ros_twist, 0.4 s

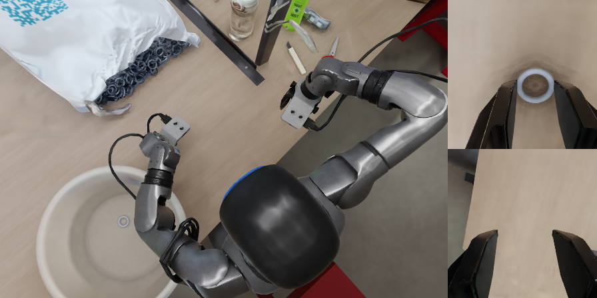R 163 -223 134, -1 33 -94, 94 32 10, 41. L 301 67 16, 1 -13 -99, -98 -21 1, 28. Camera 101 42 923, 12 -10 -99, -63 -77 0

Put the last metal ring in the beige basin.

right_twist: {linear: {x: 0.000, y: 0.000, z: 0.000}, angular: {x: 0.00, y: 0.00, z: 0.00}}
right_gripper: {position: 0.042}
left_twist: {linear: {x: -0.019, y: 0.022, z: 0.236}, angular: {x: -0.33, y: -0.17, z: 0.10}}
left_gripper: {position: 0.000}
